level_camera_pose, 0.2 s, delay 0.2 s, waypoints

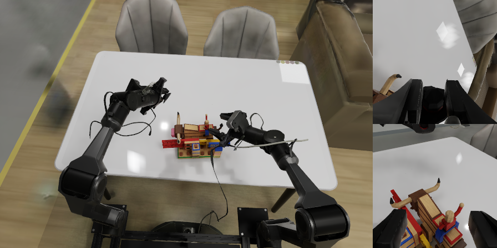R 119 723 425, -73 42 54, 59 -1 81, 61. L -90 689 535, 43 66 62, 54 -74 41, 20. Camera 960, 0 86 51, 100 0 0
R530681356427542554559499581061 L477672384543566562554426541020

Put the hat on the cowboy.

R545689350435551556567503574061 L482668387540559571569430520000
